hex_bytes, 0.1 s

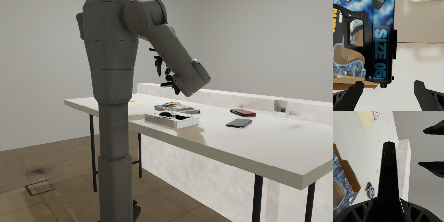R 36 116 1482, -27 25 93, 9 -95 28, 20. L -18 72 1557, -7 96 -27, -76 -22 -61, 57. Camera 282, 0 18 98, 100 0 0

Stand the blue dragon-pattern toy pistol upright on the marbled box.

7AB7F18218A9785910FFF79081D77D80B7FF7F949F
